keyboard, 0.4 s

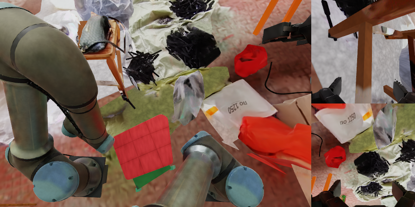R 321 368 305, 1 88 48, -100 -1 3, 87. L -362 796 408, -24 70 67, 6 -68 73, 88. Camera 968, -2 94 33, 100 2 0

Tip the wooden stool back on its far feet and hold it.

R> a8 f27 w38 k2 q4 j2
